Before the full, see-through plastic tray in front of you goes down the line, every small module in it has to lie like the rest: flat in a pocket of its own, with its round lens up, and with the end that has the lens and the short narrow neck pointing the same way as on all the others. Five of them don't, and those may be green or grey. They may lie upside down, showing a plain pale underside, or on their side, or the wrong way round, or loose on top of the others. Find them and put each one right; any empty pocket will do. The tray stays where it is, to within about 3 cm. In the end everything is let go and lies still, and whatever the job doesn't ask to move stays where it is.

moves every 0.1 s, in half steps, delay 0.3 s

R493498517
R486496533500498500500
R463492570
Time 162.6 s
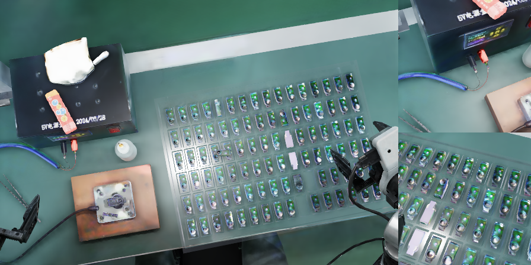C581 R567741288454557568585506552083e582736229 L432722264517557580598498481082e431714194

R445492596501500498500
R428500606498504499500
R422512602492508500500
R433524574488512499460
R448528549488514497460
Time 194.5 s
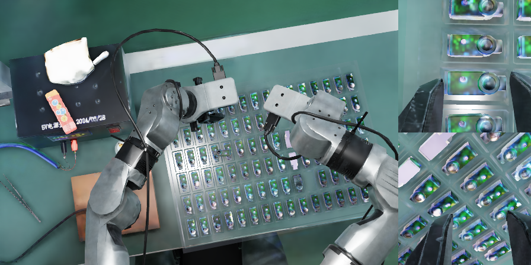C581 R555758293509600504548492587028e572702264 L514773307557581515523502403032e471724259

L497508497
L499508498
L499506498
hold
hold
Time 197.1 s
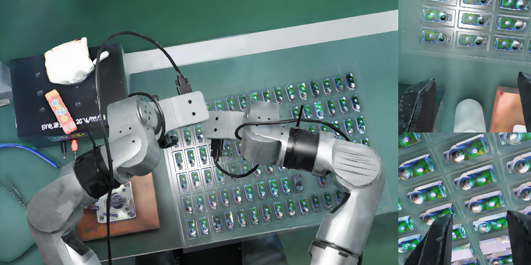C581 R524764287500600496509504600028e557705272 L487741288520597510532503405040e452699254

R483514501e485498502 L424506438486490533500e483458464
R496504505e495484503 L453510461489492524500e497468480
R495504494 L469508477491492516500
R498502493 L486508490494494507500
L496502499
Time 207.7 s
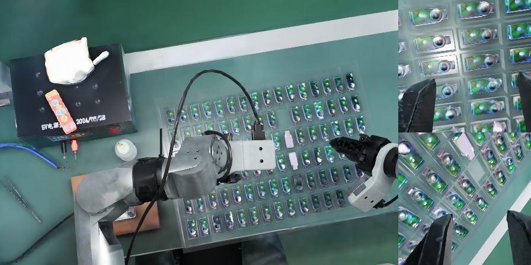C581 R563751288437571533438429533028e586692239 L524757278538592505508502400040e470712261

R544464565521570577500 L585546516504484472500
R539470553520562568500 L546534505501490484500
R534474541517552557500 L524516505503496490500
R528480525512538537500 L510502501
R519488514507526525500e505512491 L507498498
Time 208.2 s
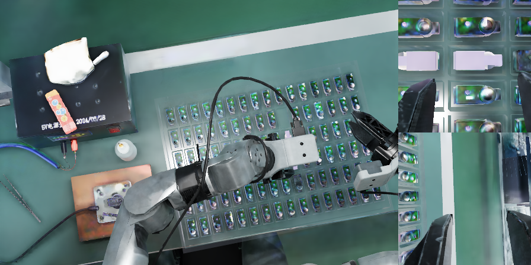C581 R569745301436522573510408537028e586699244 L548770281556582513522500403040e485725258

R513492506505514512500e505506489 L506496495
R508490507505508506500 L506496495
R506484508506504502500 L506494493
R510494503 L506494493
R512494501 L506496493
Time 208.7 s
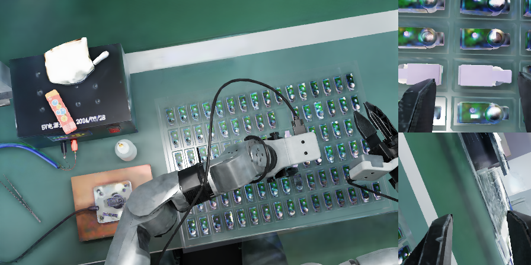C581 R572743304446508584533410530028e587703245 L548770283557581514524500403040e485727257

R512494501 L503498497
R510496501
R506498500
R504500499
hold
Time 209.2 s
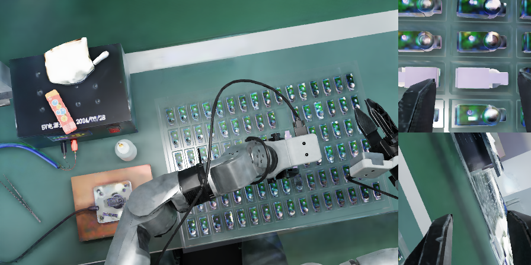C581 R572743304447507584533410529028e587703245 L549770282557581514523501403040e485727257

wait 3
L503506497502502501500
L504512495
L504516493501502502500
L504518495
L501516498
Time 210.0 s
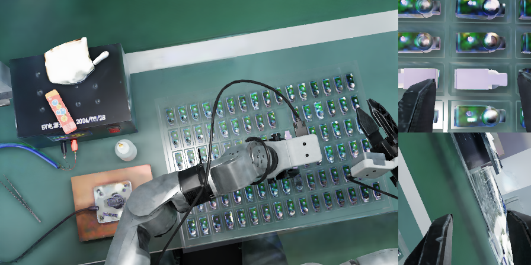C581 R573742304447507585533410528028e587703245 L549770282557581514522501402040e486727257

L498516501
L498510501
L498508501
L500504500
L500504500
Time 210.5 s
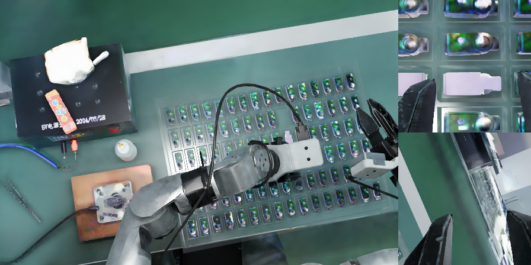C581 R573742304447507585533410528028e587703245 L550773281557581514521502402040e486728256

L498504499
L498504499
hold
hold
hold
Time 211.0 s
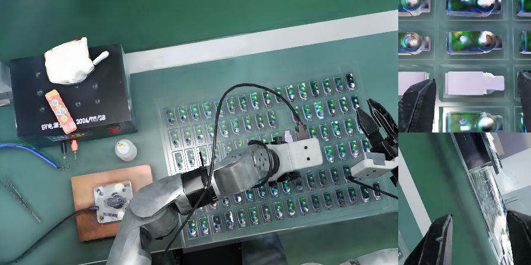C581 R573742304447507585533410528028e587703245 L550773281557581514521502402040e486728256

L500504500
L502508501
L501508502
L502508501
L500506500
L500504500
L500504500502500501460
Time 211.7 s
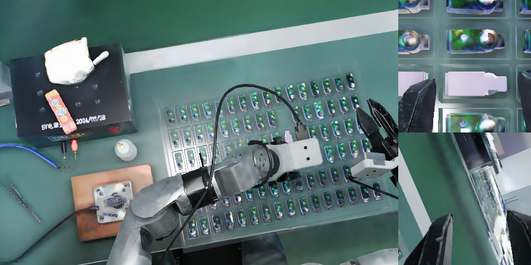C581 R573742304447507585533410528028e587703245 L550774281557581514521502402040e487728256

L500504500502500501460
L498504499500500500469
L498504499500500500469
L498504499500500500469
L498504499
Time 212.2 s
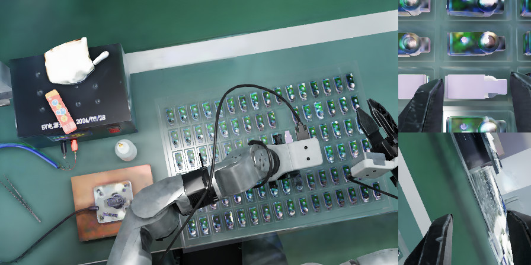C581 R573742304447507585533410528028e587703245 L550774281557581514521502402032e486728256

L498504499
L498504499
hold
L498504499
hold
L498504499
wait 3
L498498499
L498492499
R490500499500494506500 L498478499
R479500500501488511500 L498464499
R432494491501472525500 L482426505492496483490
R394486484502460536500 L464400508483492466490
R365480475501454540500 L438382511477490452490
R358476471501454540500 L429382507474490445490
R359470467501456540500 L421382508474492440490
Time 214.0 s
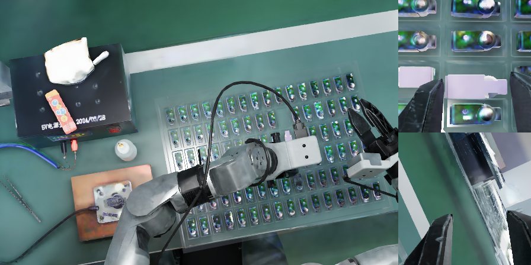C581 R564742303437499578540414532028e586706247 L545766284561578515525499403032e480727257

R358470467503456540500 L415382513476490441490
R360464466503456538500e480536525 L410382516476490439490
R361460464503456538500e475542528 L408382517477490437490
R364450467505456539500 L402384522475490436490
R363444469507456542500 L397386524475488435490
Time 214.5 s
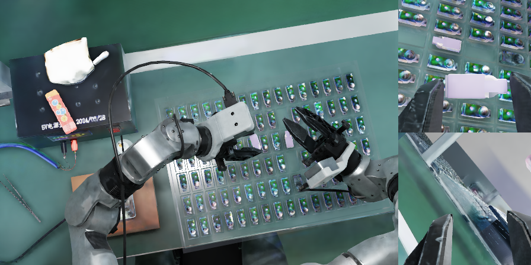C581 R534737297419478554551427547028e581711254 L526745287585552510530468410032e459727254

R394448479507466533500 L410402522477488441490
R420454489505474526500 L424416518480488446490
R456464500502486515500 L453440511487492459490
R473474500502492509500 L469458506491494468490
R489482501 L487472500497498482490
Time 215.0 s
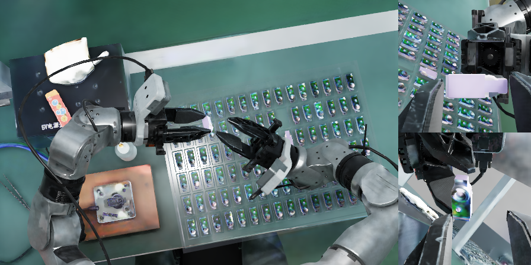C581 R510730291415457531552438559028e574719260 L507728292597519512521443421032e447726248

R490486499 L494476500501500490490
R490486497 L496480499504502495490
R490486497 L496482499
R492488498 L498484499
R493486496 L498484499
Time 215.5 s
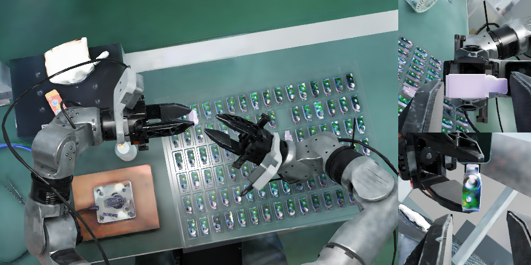C581 R506728292416454528553440560028e571719262 L502724293599506515515435426032e446727247

R495490496 L498488499
R497492497 L498490499
R498494499 L501492498
R498496499 L500496500
hold
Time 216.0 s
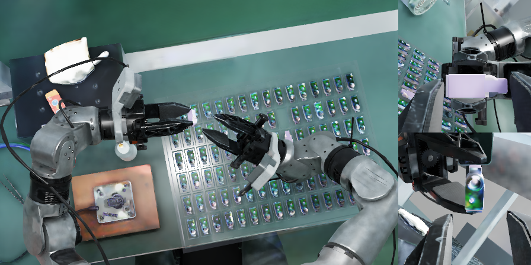C581 R505726291416453527553440560028e571719263 L501722293599504515514436425032e445726247

hold
hold
R493496502
R487492502499502502500
R480490503
R479492502499504502500
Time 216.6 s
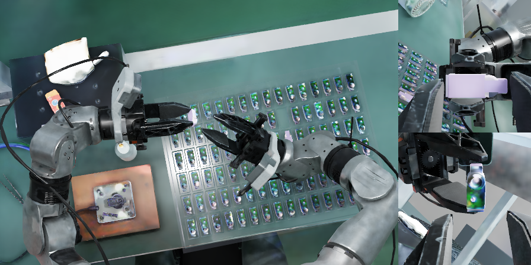C581 R505726291416453527553440561028e570719263 L502721293599504514513436424032e445726247

R480492505
R482494505
R488494505
R491498504
R495500503
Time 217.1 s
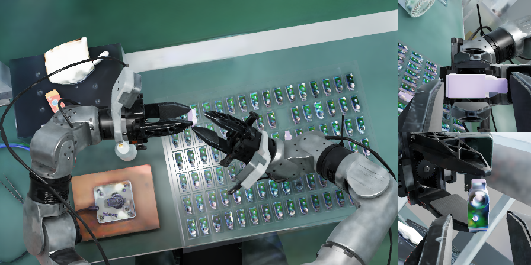C581 R500723292417451528555441560028e569719264 L502721293599504514513436424032e445726247

hold
R500502500501500498472
R500502500501500498472
R500502500501500498486
R500502500501500498489
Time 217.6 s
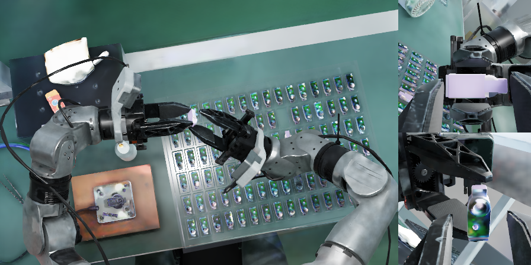C581 R499722292417451528555442560015e568718264 L501721293599504514513436424032e445726247

R500502500501500498489
R500502500501500498490
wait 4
L500500500500500500514
L500500500500500500509
L500500500500500500507
R502496501
R506498500
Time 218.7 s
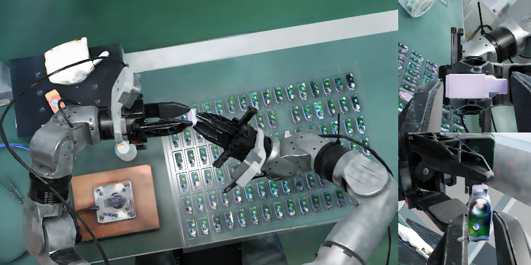C581 R499723292416453528554440560012e569718264 L501721293599504514513436424040e445726247

R511502497
R515514477507490490490 L496498499
R514526460515480475490 L490498499
R518542445529464452490 L481508494500504508500
R522554438535452435490 L476518491501510519500
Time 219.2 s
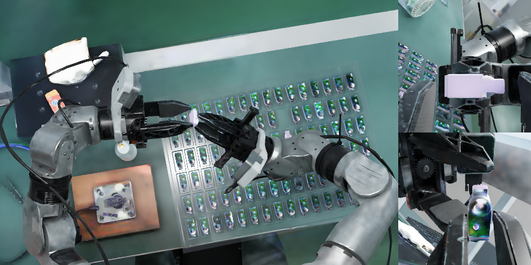C581 R501724291416453527553440560012e570716264 L501721293599504515514436424040e445726247

R534568447539448424490 L507554483503518540500
R544582457538450419490 L540586478505526556500
R555596474537456417490e499474504 L564606473508530565500
R564602487537460417490e494480505 L569612472510530565500
R571600508539466417490 L565614477514528567500
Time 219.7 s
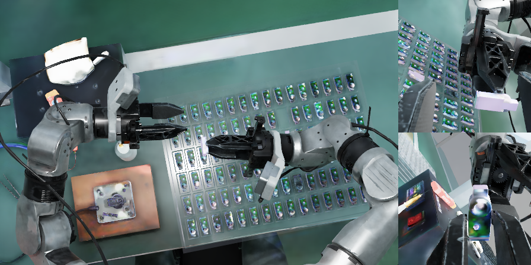C581 R506734280401493488500412548012e572709264 L502728291597522506518441422040e446722249

R574596519540466418490 L560614480513526568500
R577596535539470416490 L544596486515522563500
R583594545538474413490 L529582492513518556500
R585582560540480414490 L509554498511510541500
R586572571542482414490 L499534502506504529500
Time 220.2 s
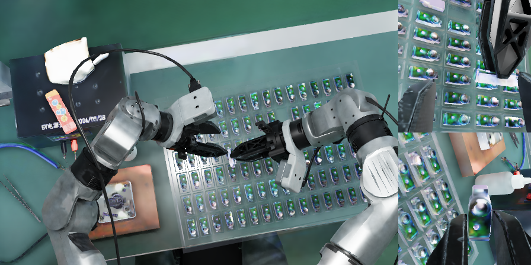C581 R520755281423556470438422513012e568704266 L518750285576564489522459411040e456720256

R583554578541486416490 L490516505504500516500
R582540584541488416490 L497508503502500507500
R572518575536494427490 L496504505
R558504565529498442490 L497502503
R538502540518502466490 L497502503
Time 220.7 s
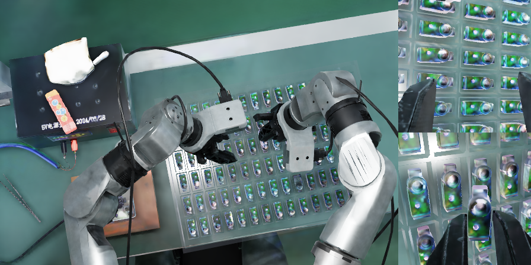C581 R536769295477596485405474483012e560701270 L519757284562578489524468408040e463718259

R521506523509502482490
R511504512506502493490
R508502507
R509500505
R507500504
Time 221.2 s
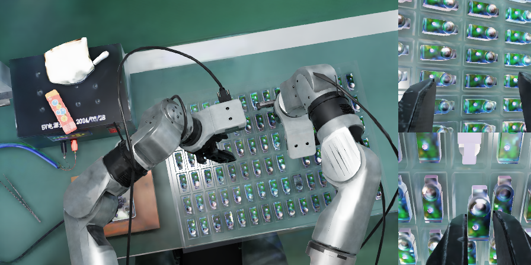C581 R542770302500600497402500479012e556700272 L519757285562578490524469408040e463718259

R507500504
R507500504
R505500504
R505500504
R503500503
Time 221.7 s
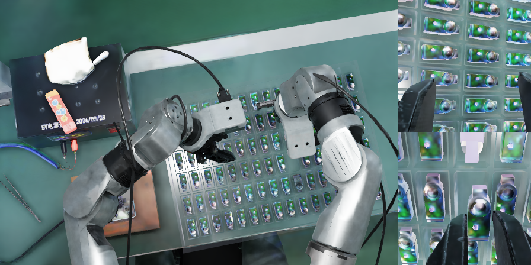C581 R543770302501600498402500480012e556700272 L518757285562578490524469408040e463718259

hold
hold
hold
R500508500
R502514499504500501490
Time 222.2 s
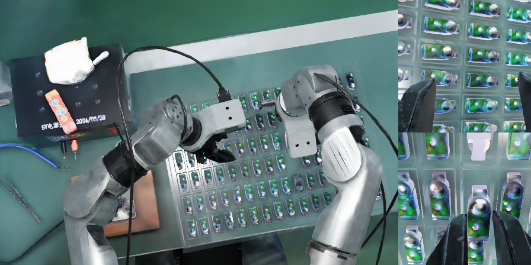C581 R544771303501600498402501480012e556700272 L518757285562578490524469408040e463718259

R502518499
R502516499506498502490
R498512499
R498508501
R498506501
R500506500
R498506501
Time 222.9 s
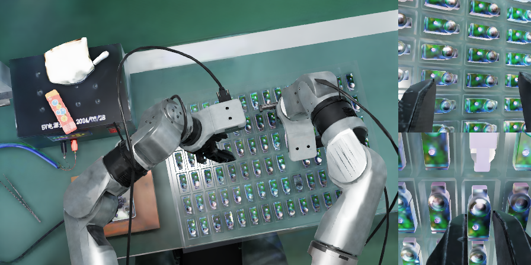C581 R544774302500600501402501480012e558701271 L518757285562578490524469408040e463718259

R498506501
R498504499
hold
hold
hold
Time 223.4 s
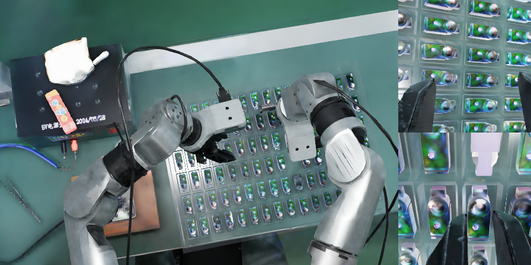C581 R544775302501600501402501480012e558702271 L518757285562578490524469408040e463718259

R498500499499500502514
R498500499499500502509
R500500500500500500506
hold
R502496501
R500490500
R507466498498516506500
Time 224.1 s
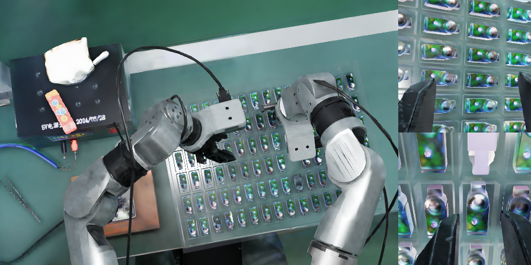C581 R544775303500600501402500480021e558702271 L518757285562578490524469408040e463718259

R512444495496530513500
R524426488494552527500 L515508504506502500500
R533424480492566535500 L529516508513504500500
R545424475492576541509 L565530521524506495500
R543426475491578545509 L594538527531508492500
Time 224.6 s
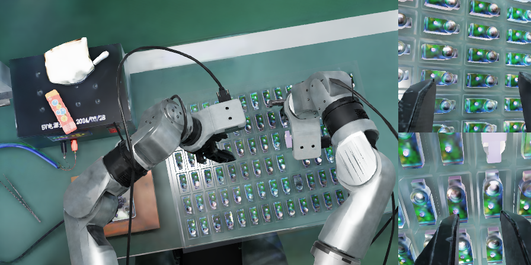C581 R548767303495600501400495496021e564698268 L519757285562578490525469408040e465719259

R542426477492576548505 L614542531539502488500
R544426479492576548500 L615540533541498487500
R535438481495566544500 L592536529537494488500
R525448486497556539500 L569528526535494487500
R509468492498536529500 L537520515523498492500
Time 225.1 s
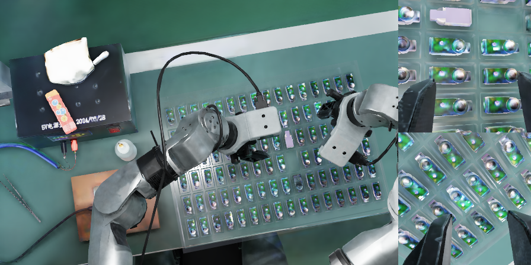C581 R561752298472596506417473549028e577692257 L537764288566575501519485403040e474724259

R499480498498524520500 L517516507511500497500
R494490500499510512500 L508506500
R495494503500506508500 L506504495
R493494504 L506502493
R493496504 L506500493
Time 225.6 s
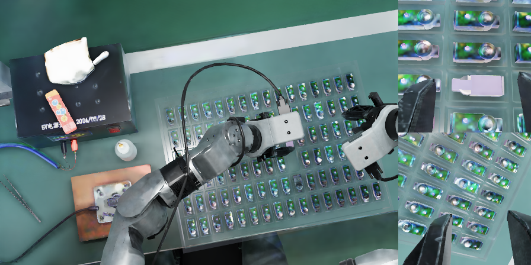C581 R567744295457589517446459574028e583691247 L547770293570569517524500403040e481730256

R493496502 L504502493
R493496502 L504502493
R495496503 L506500493
R496498501 L503498497
hold
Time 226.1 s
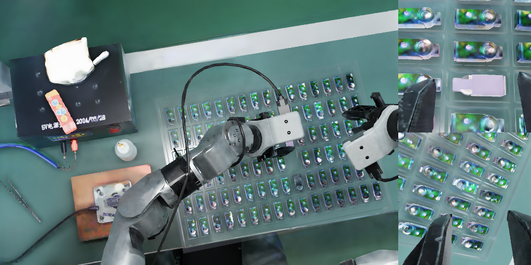C581 R567744295455588517447458574028e583691247 L547770292570570517523500403040e482730256

hold
hold
hold
L499506502
L499512502
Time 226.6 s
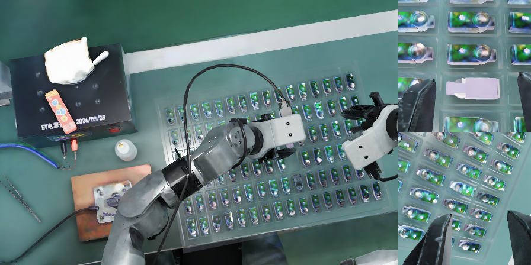C581 R566744296454587517447458574028e583691247 L548770292570569516522501402040e482730256

L499516502
L498518499499500502500
L500514500
L501512498
L501508498
L501504498
hold
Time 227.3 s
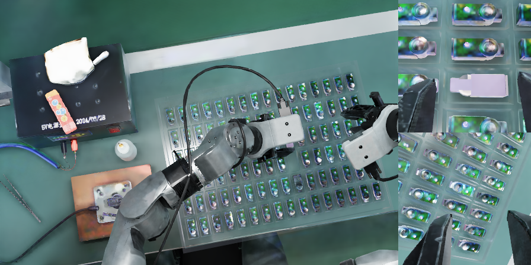C581 R566744295455587517447458574028e583691247 L548773292570570517523502403040e482731256

hold
hold
L501506498
L501510498
L501510498
L499510498
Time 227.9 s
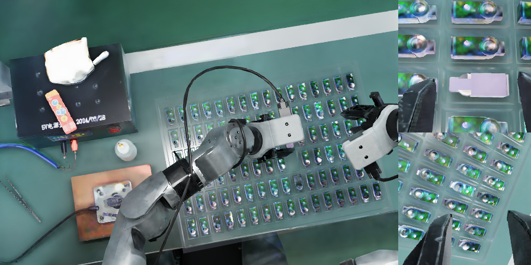C581 R566744295455587517447458574028e583691247 L548773292569570517523501403040e482731256

L499510498
L497508497
L497508497498500501460
L497508497496500501460
L497508495496500501469
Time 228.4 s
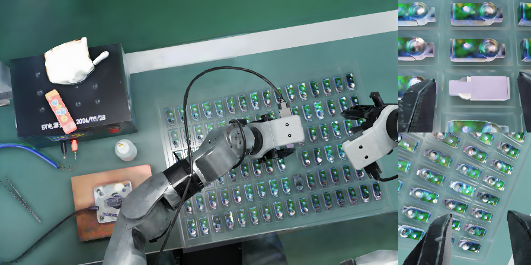C581 R566744295455587517447458574028e583691247 L548773292570569517522502402040e483732255

L499506498498500501469
L499506498498500501469
L499506498
L499504498
L499504498
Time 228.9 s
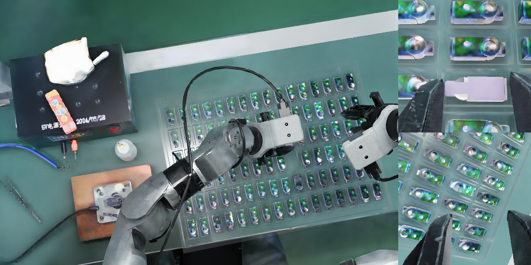C581 R566744295455587517447458574028e583691247 L548774292571569517522501402032e483732255

L499504498
L499504498
L499504498
L499504498
L499504498
L499504498
L499504498
L499498498
L499492498
L499478498
L498464499
L487444517527504506490
L475430536559508511490
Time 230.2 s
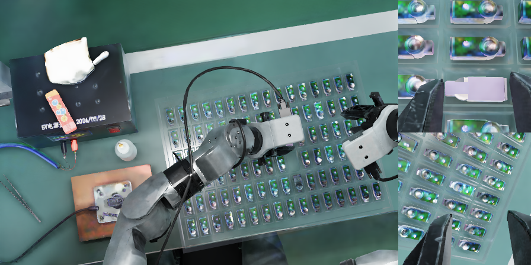C581 R566744295455587517447458574028e583691247 L548774292570570516522501402032e482731256

L463422541583516516490
L458422538590520520490
L459414528594526519490
L455410525597526518490
L459406513597532516490
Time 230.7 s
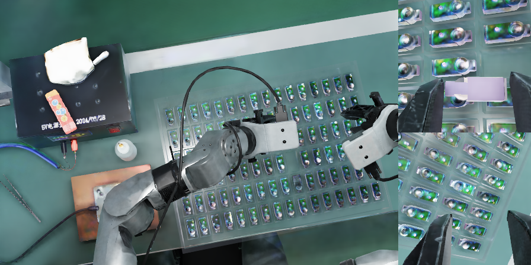C581 R566744295455587517447458574028e583691247 L540764297563568537514537408032e473728257

L463402504598538514490
R489496501501492504500 L467404491598544514490
R477494500500484508500 L470406481597548516490
R432478491498470520500 L476414468593554517490e429464465
R393464481498458529500 L476420460591556518490e435466458
